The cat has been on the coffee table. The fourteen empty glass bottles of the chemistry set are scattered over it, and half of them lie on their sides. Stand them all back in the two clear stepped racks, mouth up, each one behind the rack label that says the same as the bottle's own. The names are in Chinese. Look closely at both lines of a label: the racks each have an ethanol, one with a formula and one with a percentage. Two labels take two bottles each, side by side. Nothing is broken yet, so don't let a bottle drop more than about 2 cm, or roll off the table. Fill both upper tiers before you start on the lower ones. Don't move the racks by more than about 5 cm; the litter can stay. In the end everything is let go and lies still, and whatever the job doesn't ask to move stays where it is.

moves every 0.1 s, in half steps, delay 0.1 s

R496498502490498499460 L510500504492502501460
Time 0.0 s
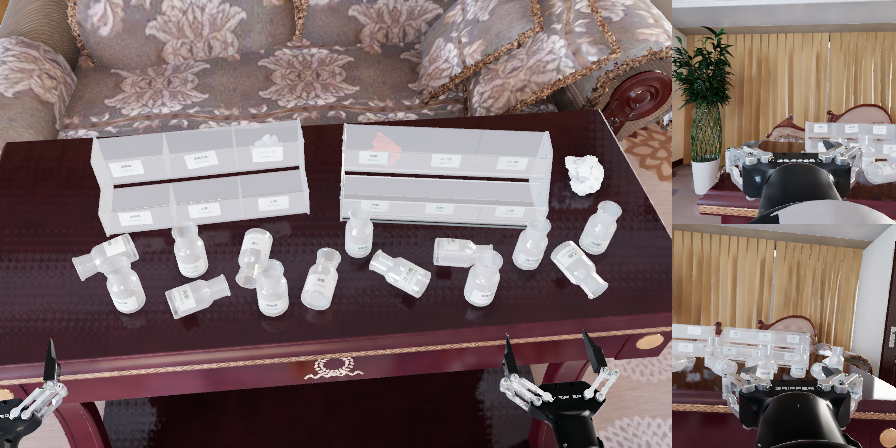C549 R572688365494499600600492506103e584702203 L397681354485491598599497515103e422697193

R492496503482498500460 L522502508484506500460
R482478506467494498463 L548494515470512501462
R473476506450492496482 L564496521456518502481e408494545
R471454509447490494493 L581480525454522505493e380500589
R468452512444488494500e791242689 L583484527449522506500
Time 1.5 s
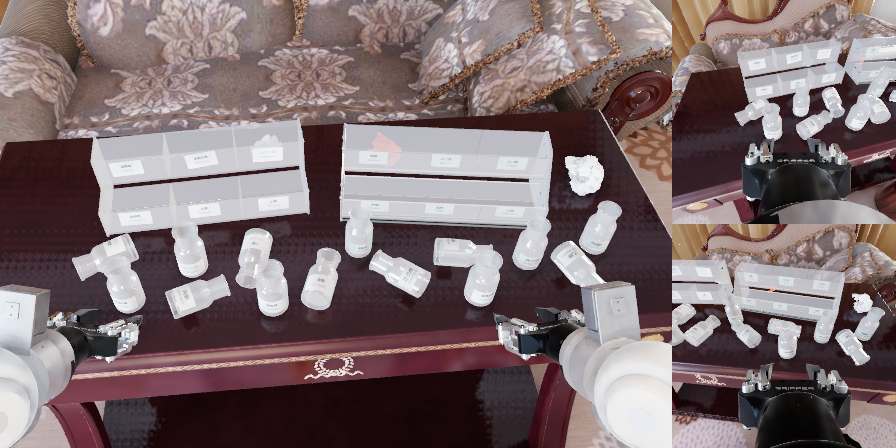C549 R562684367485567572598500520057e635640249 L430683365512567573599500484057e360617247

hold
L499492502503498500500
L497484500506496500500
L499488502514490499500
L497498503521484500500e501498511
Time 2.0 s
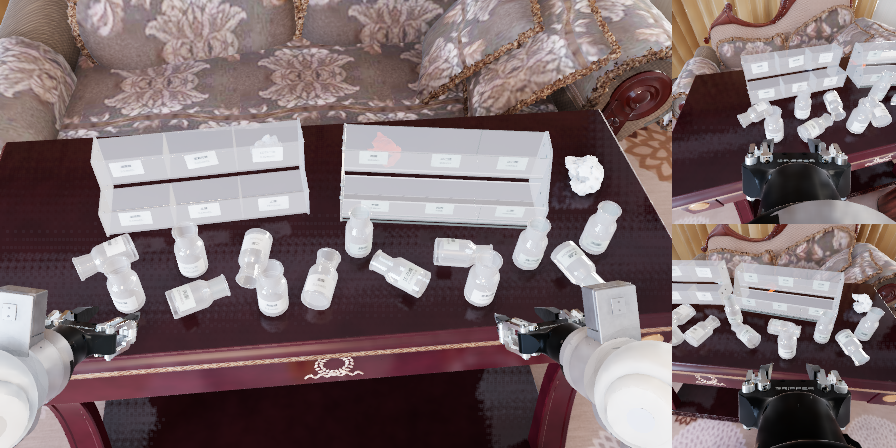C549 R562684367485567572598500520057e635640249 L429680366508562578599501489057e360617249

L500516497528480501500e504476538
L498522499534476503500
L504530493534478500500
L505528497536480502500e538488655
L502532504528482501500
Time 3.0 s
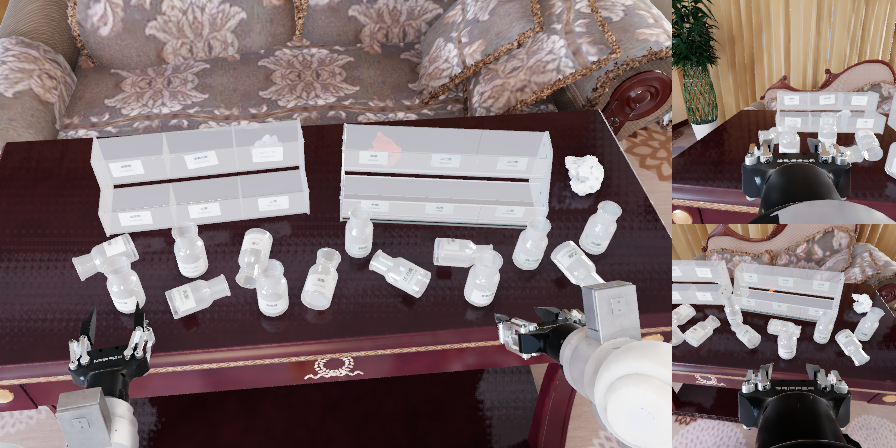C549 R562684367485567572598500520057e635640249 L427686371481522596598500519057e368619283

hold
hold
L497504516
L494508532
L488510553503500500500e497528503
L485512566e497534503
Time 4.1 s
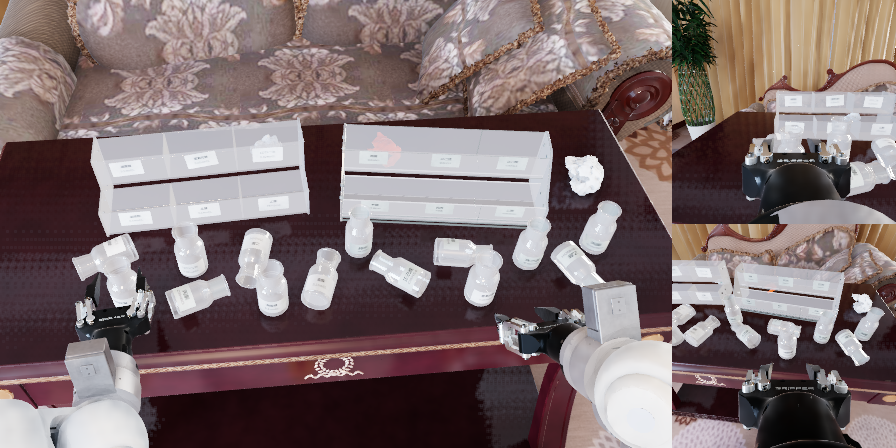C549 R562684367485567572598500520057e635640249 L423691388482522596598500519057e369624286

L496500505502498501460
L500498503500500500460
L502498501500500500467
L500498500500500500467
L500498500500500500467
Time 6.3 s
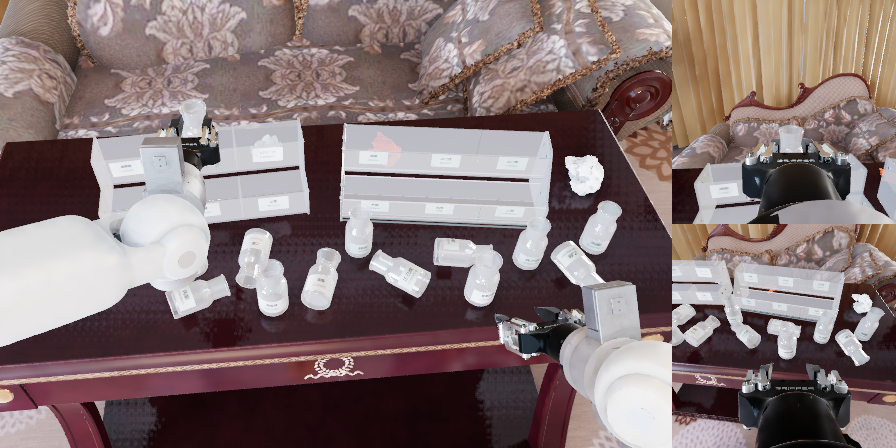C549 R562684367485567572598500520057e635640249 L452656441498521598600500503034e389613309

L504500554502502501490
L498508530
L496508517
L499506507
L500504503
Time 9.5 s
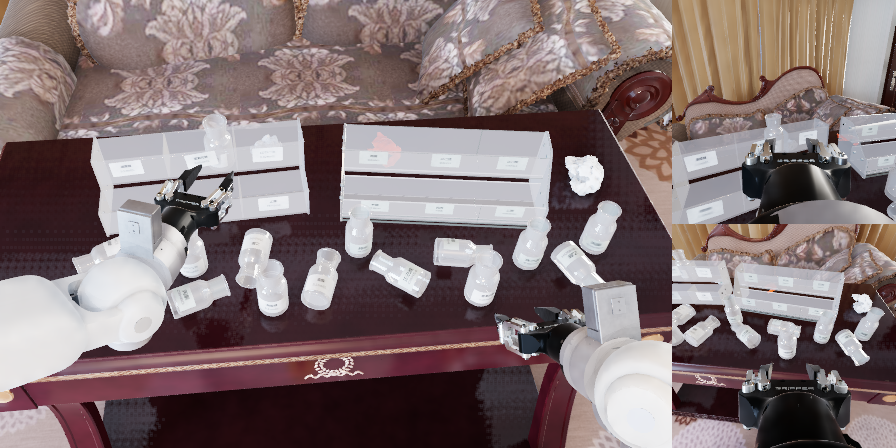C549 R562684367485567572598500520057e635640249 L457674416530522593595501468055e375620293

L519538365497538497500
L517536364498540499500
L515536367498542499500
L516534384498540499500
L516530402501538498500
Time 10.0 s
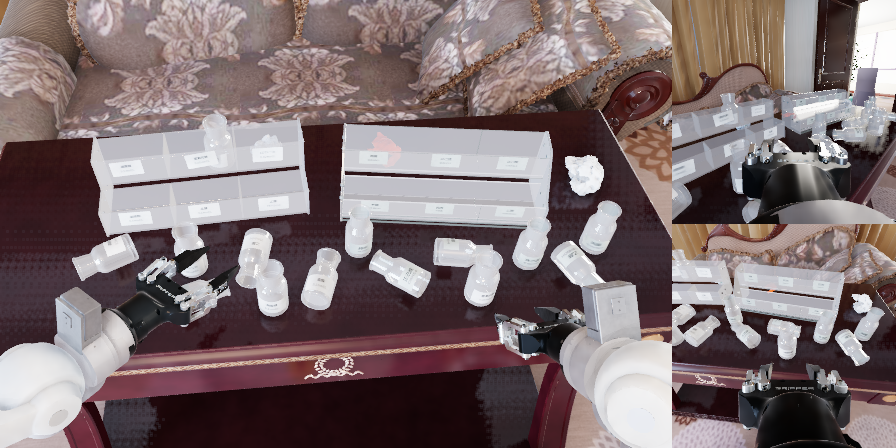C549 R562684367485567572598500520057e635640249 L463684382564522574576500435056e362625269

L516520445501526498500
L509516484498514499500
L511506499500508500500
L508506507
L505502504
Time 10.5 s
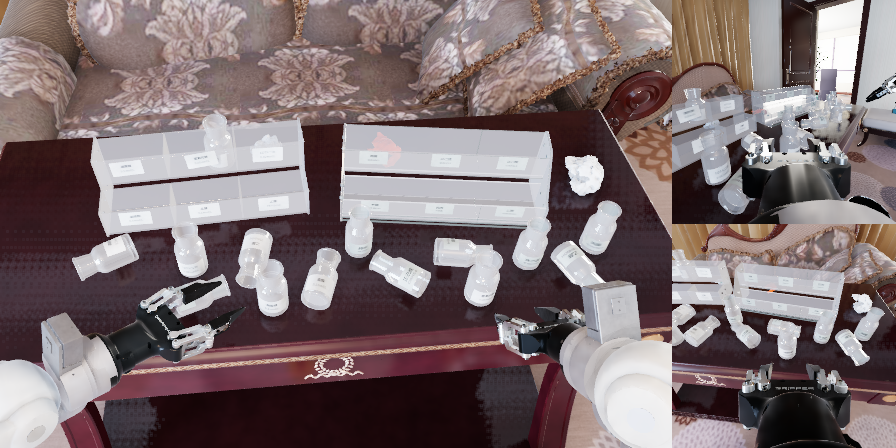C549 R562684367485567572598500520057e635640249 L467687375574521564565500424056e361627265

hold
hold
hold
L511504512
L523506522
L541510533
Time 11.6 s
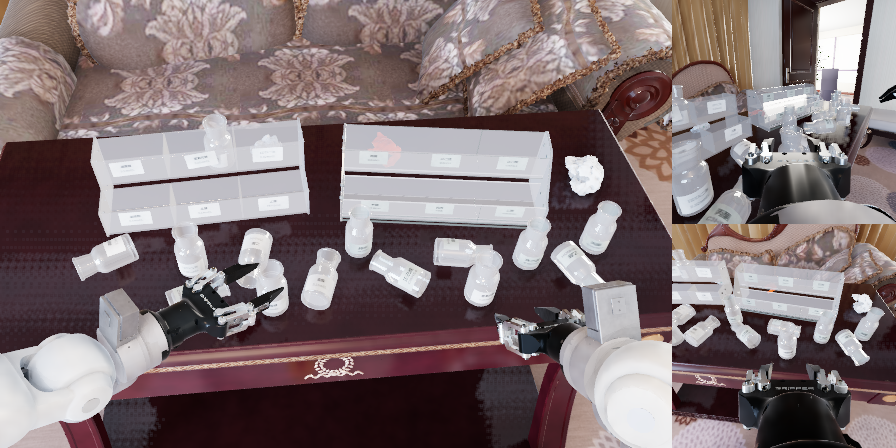C549 R562684367485567572598500520057e635640249 L480690386574521564565500424056e369625286

L505502507501498498460
L503500503501498498460
L501502498500500500460
L501502498500502500466
L501502498500502500466
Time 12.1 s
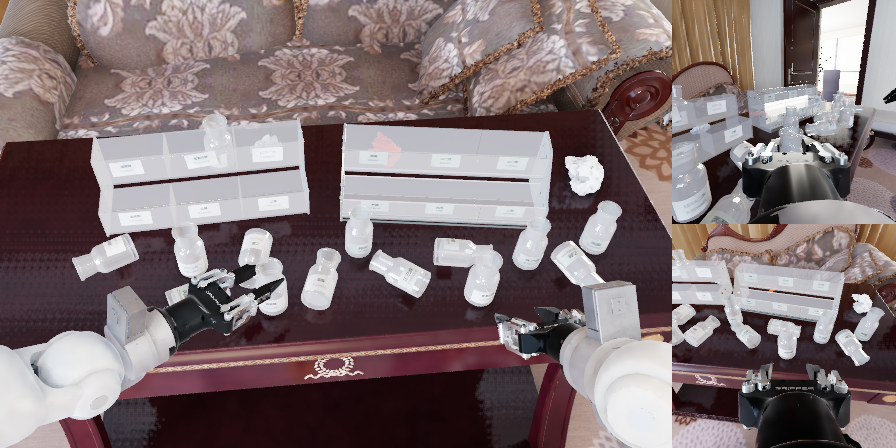C549 R562684367485567572598500520057e635640249 L481690387574520564566500425035e370625288

L500502500499500502466
hold
L500486500
L500472500
L487436512500492500490
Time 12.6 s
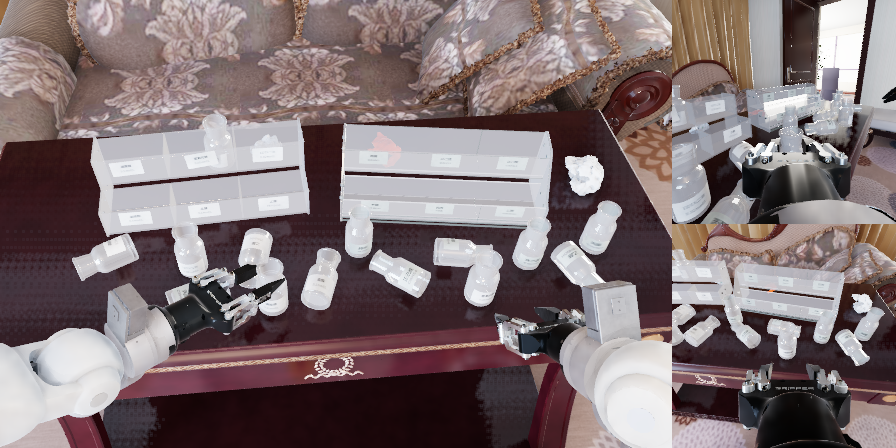C549 R562684367485567572598500520057e635640249 L481689387573522564566500425035e369623286

L475410523500486500490
L457394540501478498490
L440398551500470500490
L427414563500464500490
L420426571500464500490
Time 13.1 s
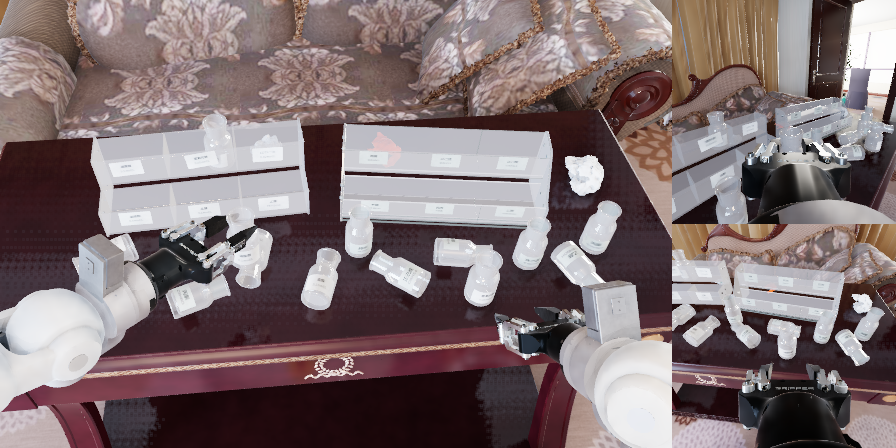C549 R562684367485567572598500520057e635640249 L467667399556524580582499443035e367618280

L410450576499462502490
L402458582502460501490
L404472583502460501490
L401478586502460501490
L401482586503458500490
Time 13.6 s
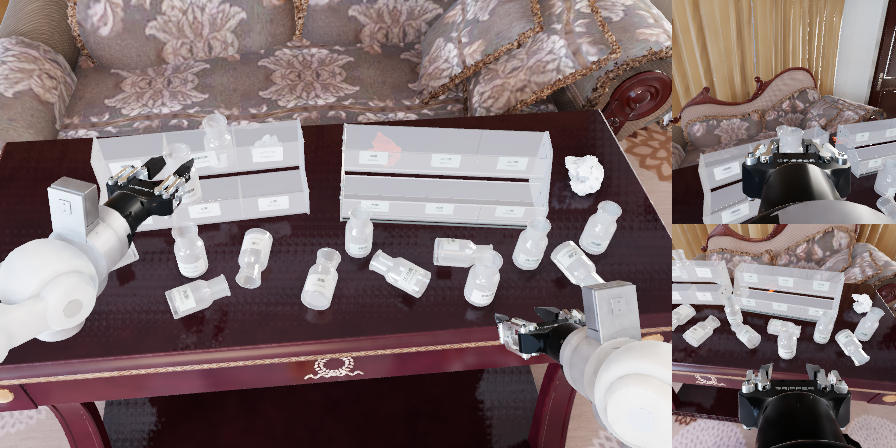C549 R562684367485567572598500520057e635640249 L442659420523525594597500476035e370615284

L397484585503456500490
L404484583504456501490
L408480585504454501490
L438490563504466501490
L464494545506478500490
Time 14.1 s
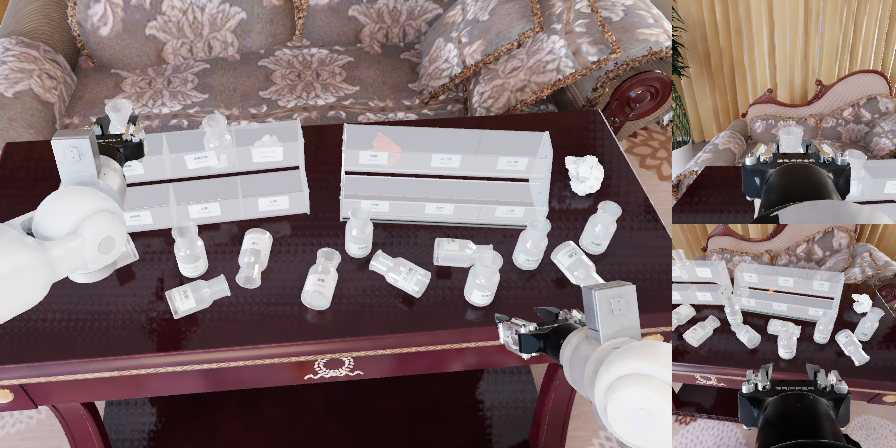C549 R562684367485567572598500520057e635640249 L420656440486522597599500514035e378613297

L479506524501488498490
L491502516
L495498509
L499496504
L502496501
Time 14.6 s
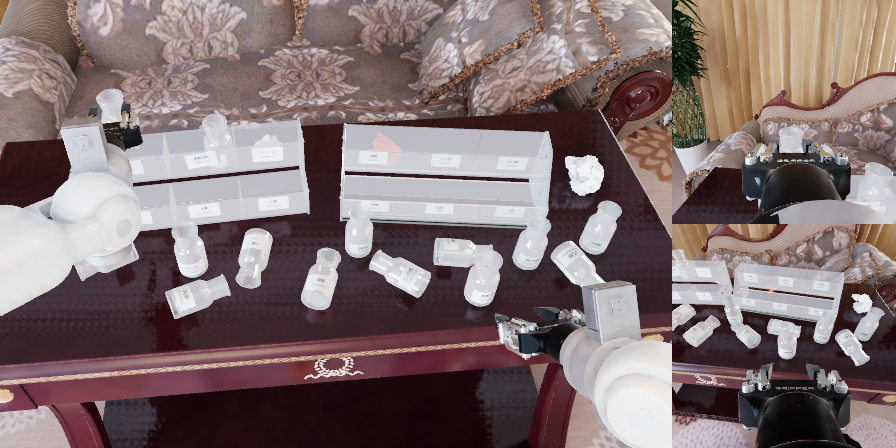C549 R562684367485567572598500520057e635640249 L417658443481522596598500520035e382613302

L502496501
L502496501
L502496501
L500496500
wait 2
L502504501
L503510503
L503524503
L502536501
L500548500
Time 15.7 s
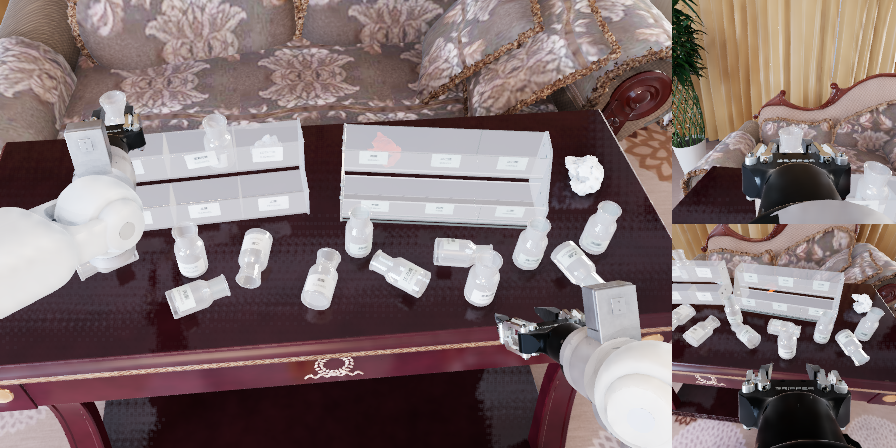C549 R562684367485567572598500520057e635640249 L417661444481521596598499520035e383615303

L498554499
L498552499
L498550499
L500536500
L500526500
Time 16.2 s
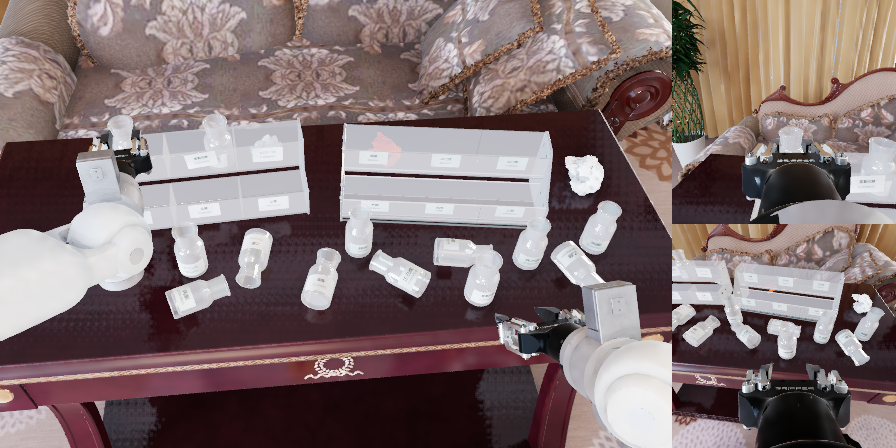C549 R562684367485567572598500520057e635640249 L417673443481522596598499520035e384619305

L499514502500500503516
L500510500500500503516
L500504500500500500513
L498504499500500500505
L498504499
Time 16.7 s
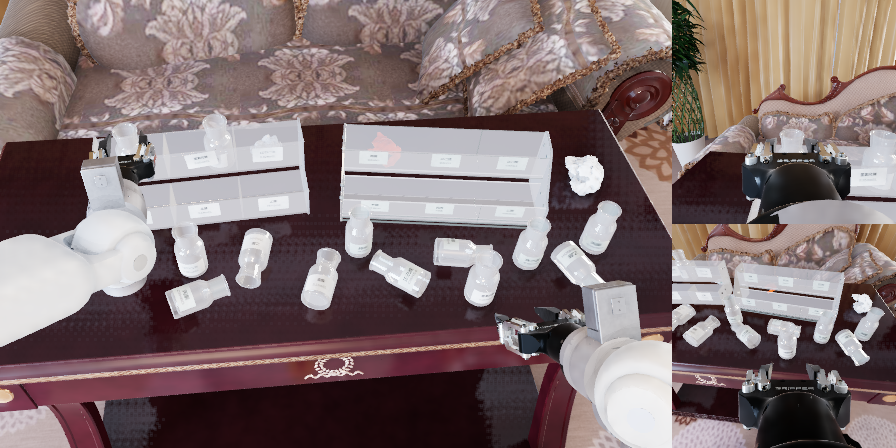C549 R562684367485567572598500520057e635640249 L417674444481521596598500519049e384620306

L498506499
L498504499
hold
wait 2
R500494500 L503482481
R502490501 L506462463497500500500
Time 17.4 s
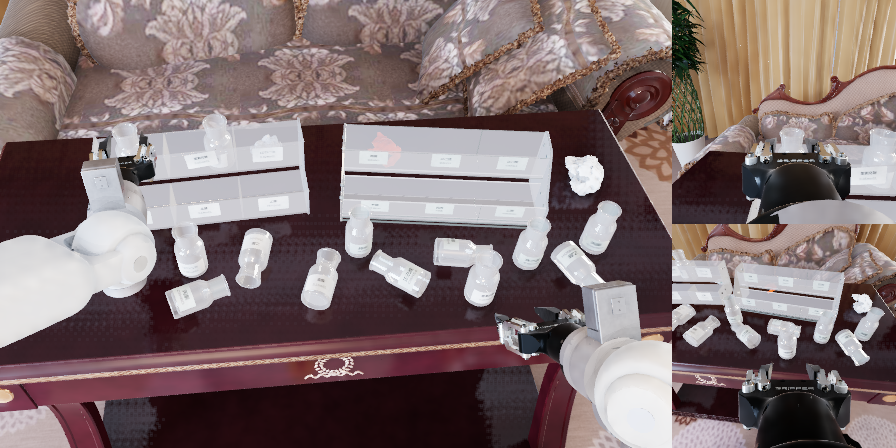C549 R562684367485567572598500520057e635642248 L417674442481521596598500520049e382619303

R512488516511504499500 L507452440491504498500
R525488529521508500500 L506454423487506497500
R534508543530510505500 L495464395480506496500
R548520558540514506500 L492474374477506496500
R557534563540516508500e495522475 L489472366476506495505
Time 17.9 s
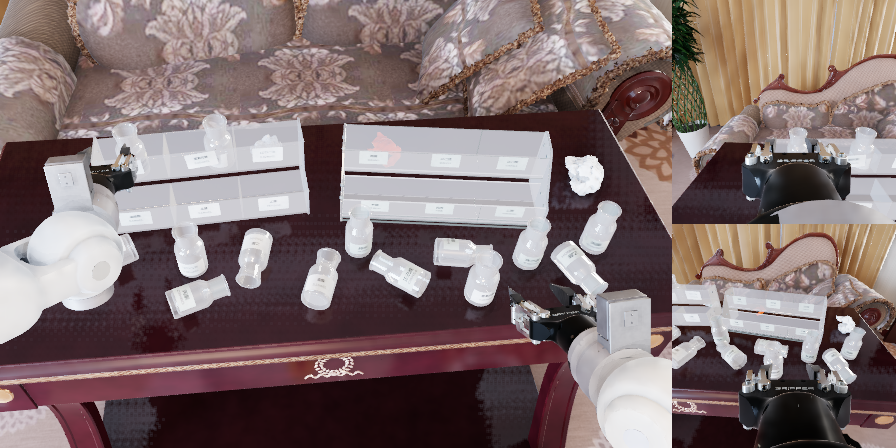C549 R570680378491546588599497512057e634650245 L415664420484535592599501517049e372614286

R558538564542514507500e505476507 L493472367474510493505
R546538553530510502500 L496470391480508496500
R527538542514508502500 L498476414483506496500
R512512535510504501500 L503486444490506496500
R503508524 L499486470497502497500
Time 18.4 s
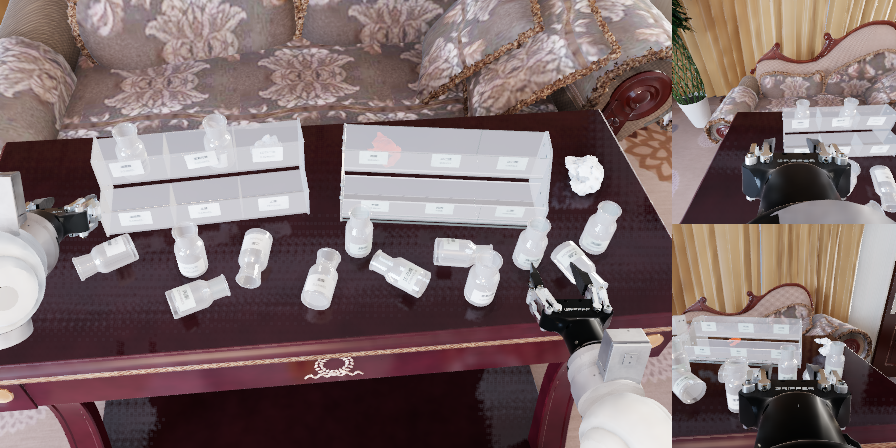C549 R579686391498522597600499503057e634654246 L413659394491553585599500511054e362617264

R502502513 L502496486
R500500503 L503494497
R500500500
hold
R497504516
R498508533
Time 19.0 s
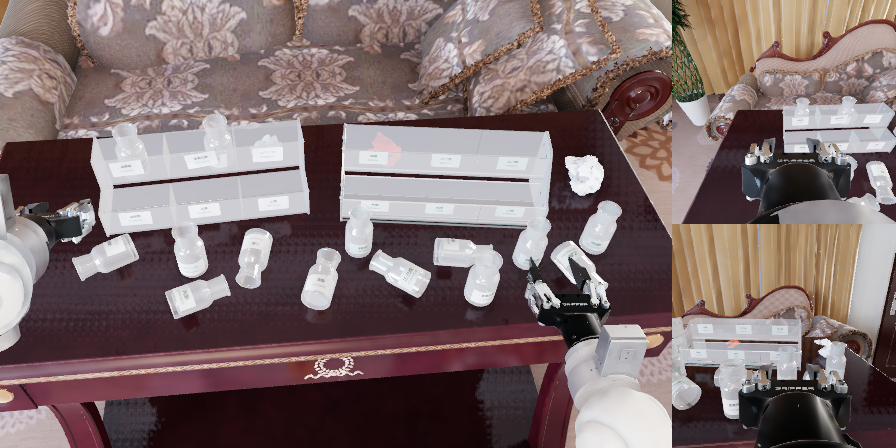C549 R579687394498522598600499503057e631661248 L413659393491554584599500510054e361618262

R499512552
R500514567
R500512564
R503510558
R503506539
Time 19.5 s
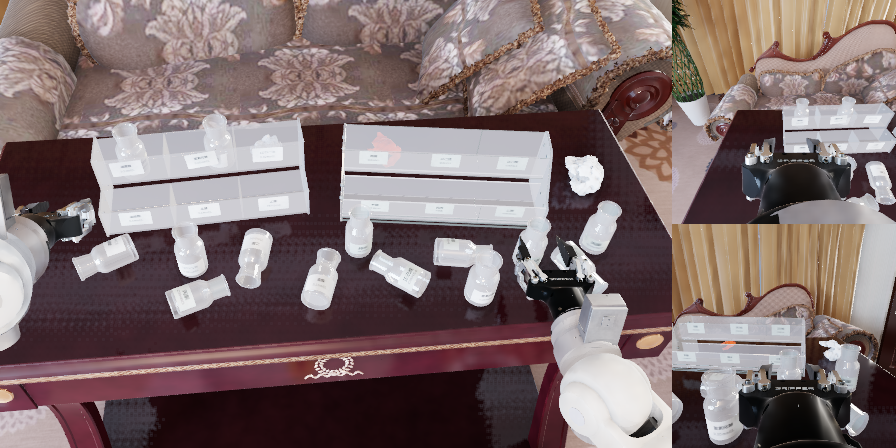C549 R579690408497522598600499503057e626675256 L413659393491553584599500510054e361618262

R502506523
R499502510500500500460
R499502504500500500460
R502500501500500500460
R500502500500500500470
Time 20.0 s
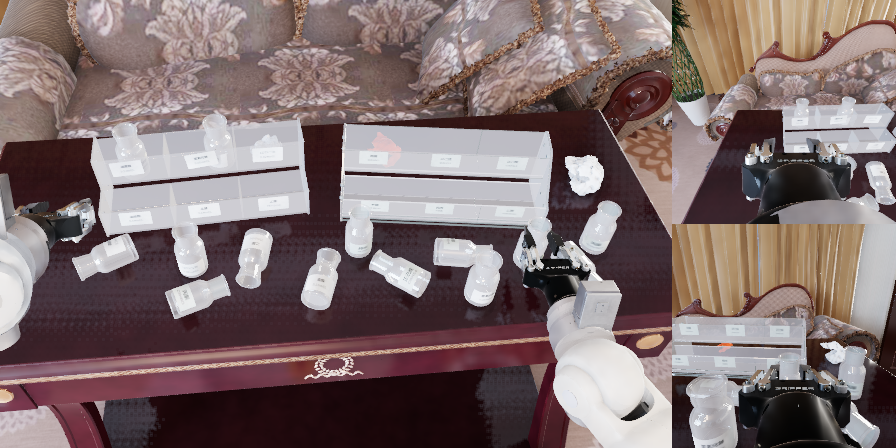C549 R579690411498521598600499503031e624678259 L413659393491553584599500510054e361618262

R500502500500500500470
R500502500500500500470
R500486500
R498468499
R487430499
R474396499
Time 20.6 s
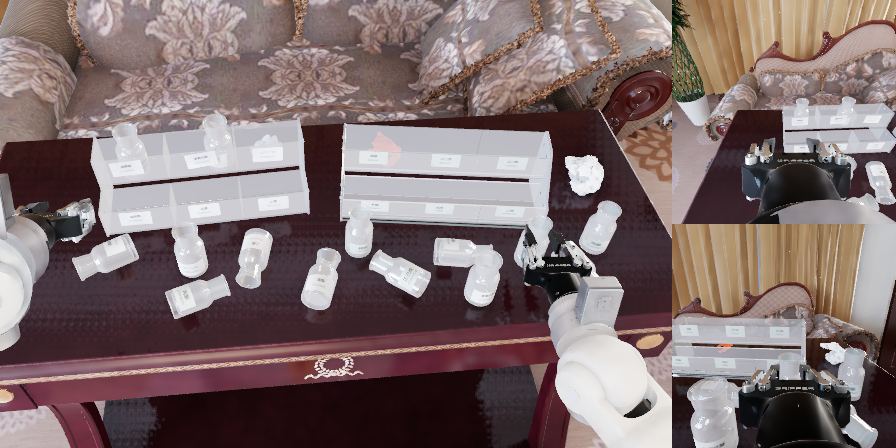C549 R578686411498524597600499502031e623678262 L413659393491553584599500510054e361618262

R451388513
R435398526
R417418550
R413428573
R419442594e440490628
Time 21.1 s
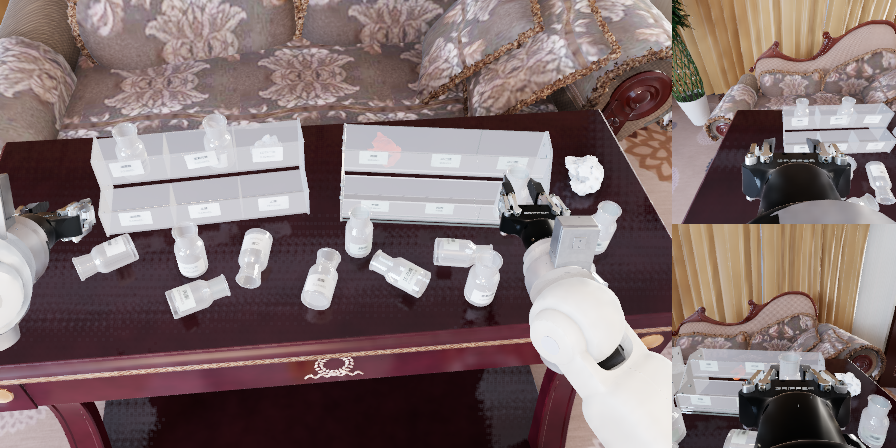C549 R562665420498522597600499503031e614681281 L413659393491553584599500510054e361618262

R428448602e444466623
R442456606
R447464607
R469484582
R487496558e487458539
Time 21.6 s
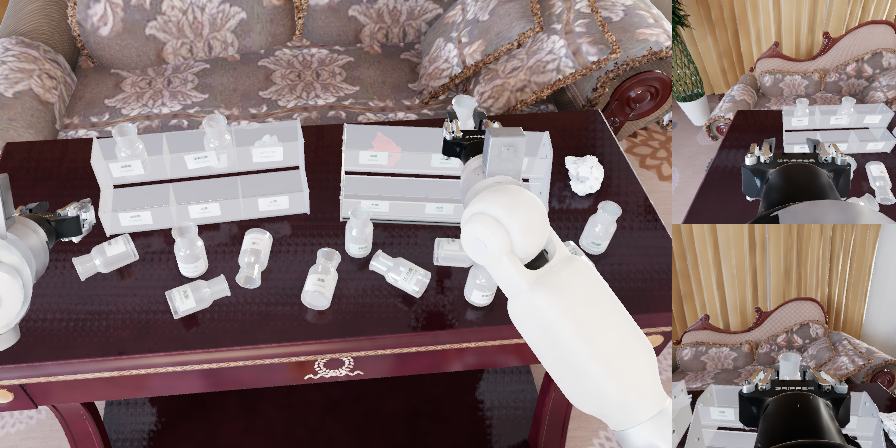C549 R547655445497521598600499503031e600677305 L413659393491553584599500510054e361618262

R501504533e507460519
R504502517
R502502507
hold
R499494502
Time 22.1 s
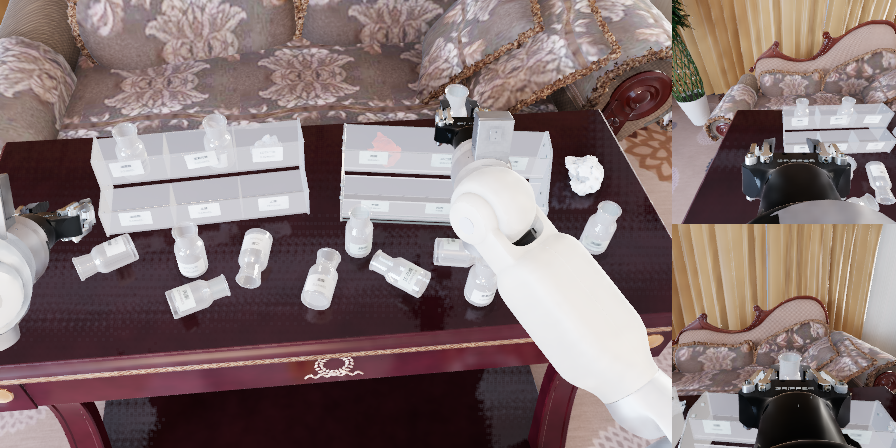C549 R547657449498522598600499503031e599672309 L413659393491553584599500510054e361618262

R499494502
R500494500
R500496500
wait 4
R500504500
R499510502
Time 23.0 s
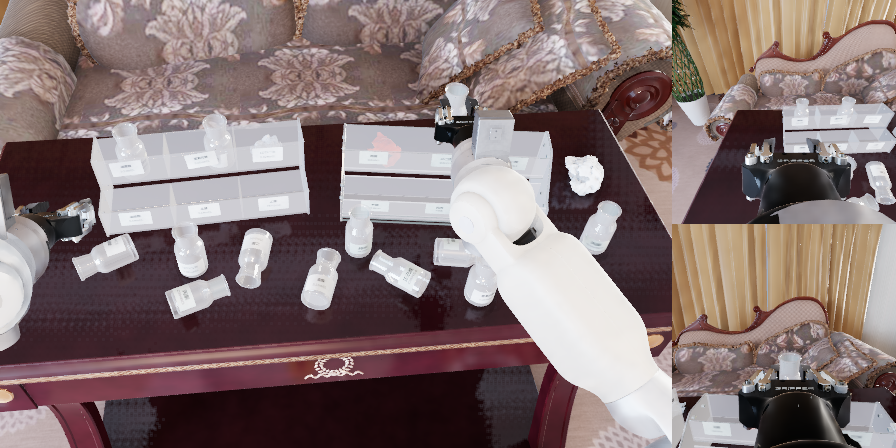C549 R547656449498521598600499503031e599672309 L413659393491553584599500510054e361618262

R499526502
R499542502e514492493
R500554500e514494491
R506556500
R503556500
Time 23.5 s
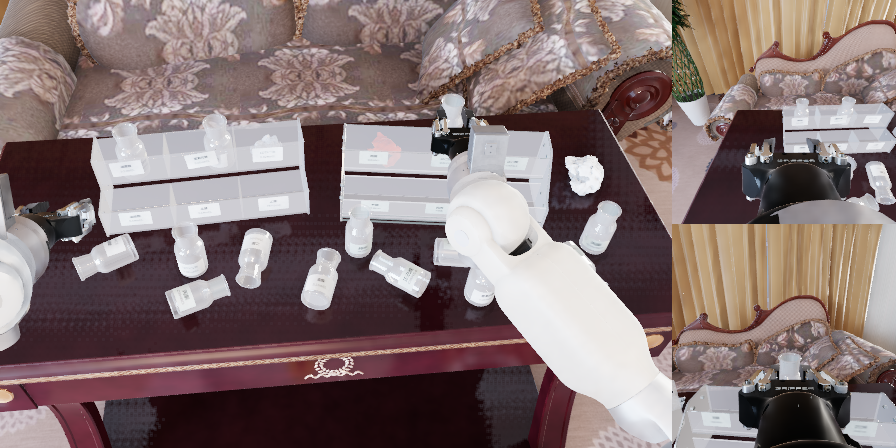C549 R546664450497520598600500503031e600672308 L413659393491553584599500510054e361618262

R501558498
R503542500
R503530500
R503518500498500499516
R501512498498500499516
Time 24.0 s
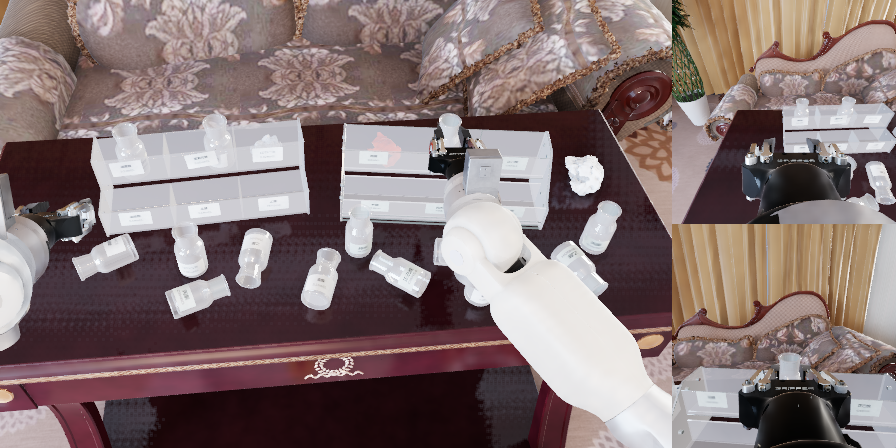C549 R546673450497521598600499503032e601675306 L413659393491553584599500510054e361618262

R501508498500500500514
R503508500500500500505
R501510498
R501508498
R503508500
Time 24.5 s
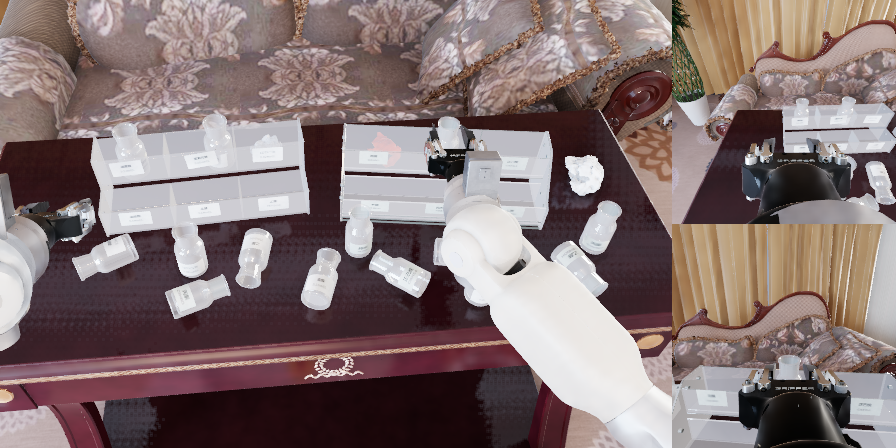C549 R546673450497521598600499503046e601675306 L413659393491553584599500510054e361618262

R503506500
R501504498
hold
hold
hold
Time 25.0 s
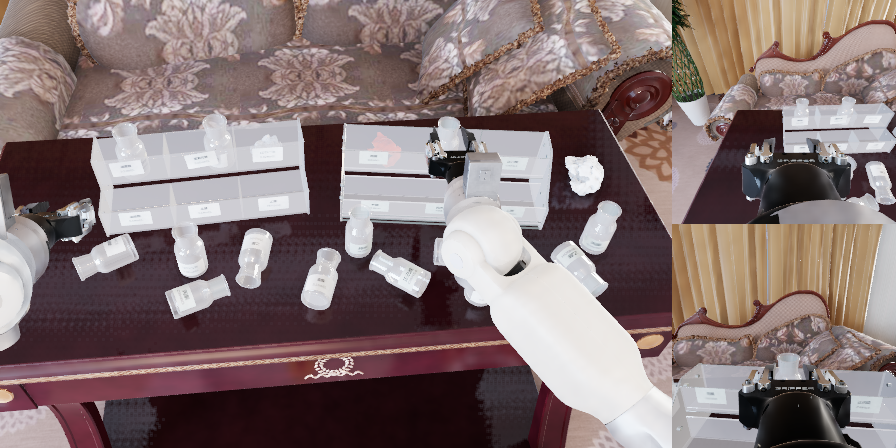C549 R547674450497521598600499503046e601675305 L413659393491553584599500510054e361618262

R500484484498502499500
R501468469
R505454454502508501500
R515458447502516501500
R530492444499516502500
R554518444499518502500
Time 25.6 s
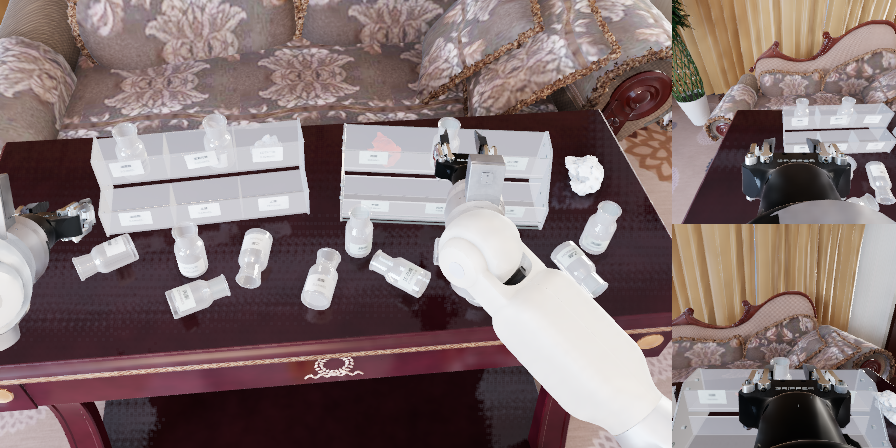C549 R551668438508522597600499492046e604676301 L413659393491553584599500510054e361618262

R580534435500526500508
R583536426502528501508
R584536419500530500505
R588534417500532500500
R585532420502532501500
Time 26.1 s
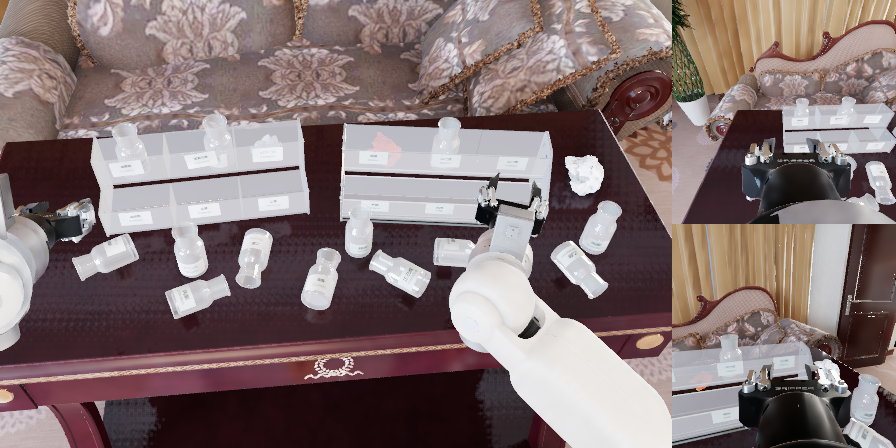C549 R575678419535523591593498465052e610681290 L413659393491553584599500510054e361618262

R589534419502532501500
R582532430502532501500
R580528442501532498500e488540468
R555520471501522498500e476544482
R535520493500514503500
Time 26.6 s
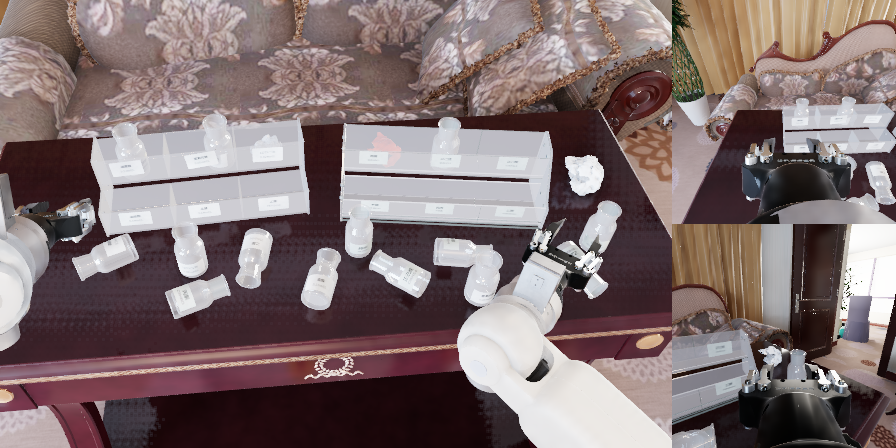C549 R595685404558521578580498441052e611686282 L413659393491553584599500510054e361618262

R523508504502508501500
R515502507
R506500505e486518498
R503498503e486518498
hold
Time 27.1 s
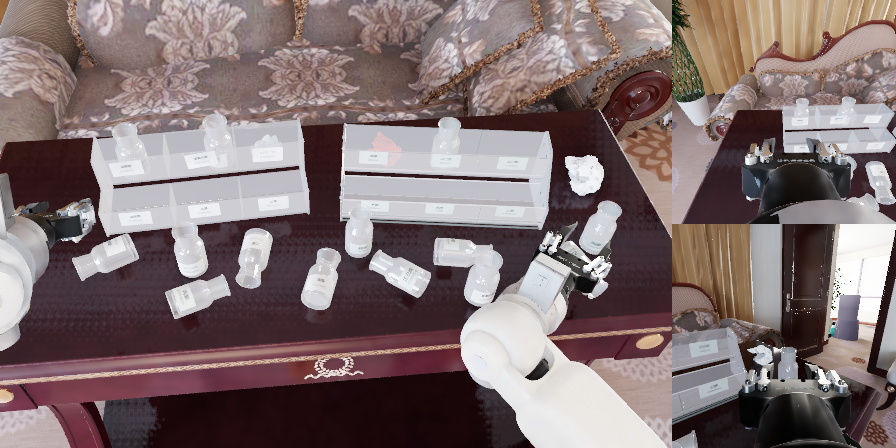C549 R598686405561521577578499438052e609689281 L413659393491553584599500510054e361618262

hold
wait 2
R509502514
R520506525
R537510540
R546512551e482514511
